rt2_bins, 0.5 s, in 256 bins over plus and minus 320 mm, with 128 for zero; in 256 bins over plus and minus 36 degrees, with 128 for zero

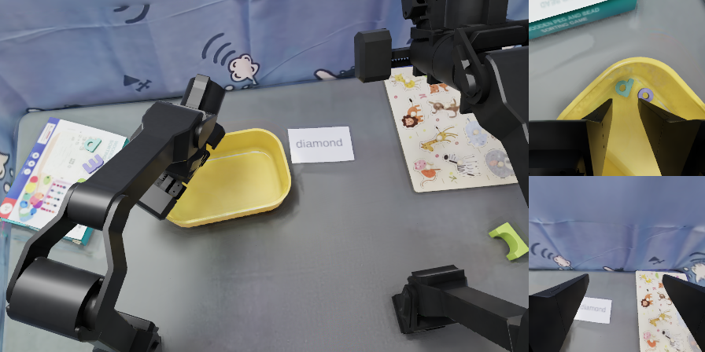R 354 -231 283, 75 -2 -66, -1 -100 2, 85. L 298 137 55, 19 21 -96, 76 -65 1, 30. Camera -22 42 784, 37 -7 -93, -16 -99 1

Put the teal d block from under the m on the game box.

0 128 128 128 128 128 128 2 127 129 124 128 129 128 165
